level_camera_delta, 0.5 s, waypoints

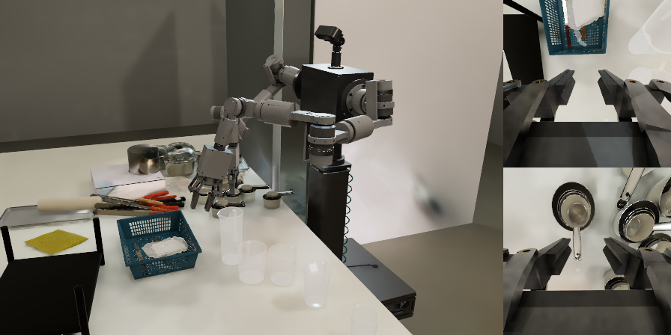R -82 779 1846, 0 100 0, 13 0 99, 49. L -168 620 1330, -32 95 -6, 89 32 32, 37. Camera 900, 0 34 94, 100 0 0

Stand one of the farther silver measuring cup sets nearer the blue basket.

R511514477500500500497 L501500497500498499501
